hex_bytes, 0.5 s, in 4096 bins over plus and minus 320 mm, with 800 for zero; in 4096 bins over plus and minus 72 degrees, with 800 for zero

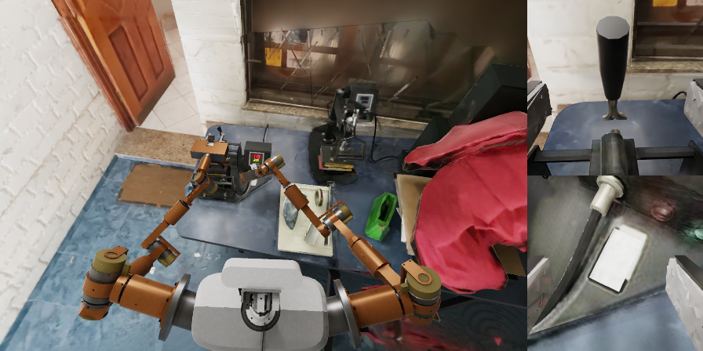R -35 1164 782, -17 87 46, 94 0 34, 46. L -220 994 901, 12 18 98, 99 -1 -13, 55. Camera 1265, 1 83 56, 100 -1 0

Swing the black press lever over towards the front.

done
